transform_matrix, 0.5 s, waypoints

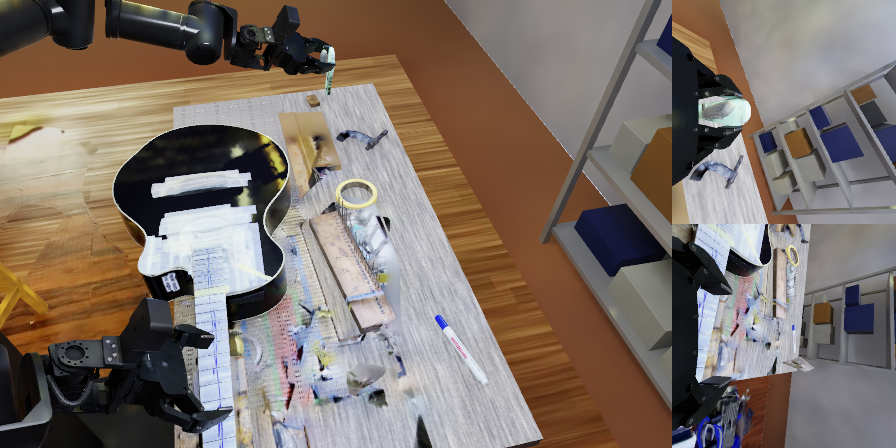R 362 -224 173, 81 12 -57, 15 -99 0, 107. L 666 547 203, 93 17 -33, 0 -90 -44, 42. Camera 440 -581 855, 14 66 -74, 98 -21 0
right matrix: 0.567 0.150 0.810 0.362 0.089 -0.989 0.121 -0.224 0.819 0.003 -0.574 0.173; gripper: 0.107
left matrix: 0.373 0.004 0.928 0.666 -0.404 -0.899 0.166 0.547 0.835 -0.437 -0.334 0.203; gripper: 0.042

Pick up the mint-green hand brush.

left matrix: 0.372 0.003 0.928 0.669 -0.456 -0.870 0.186 0.594 0.808 -0.492 -0.323 0.179; gripper: 0.000
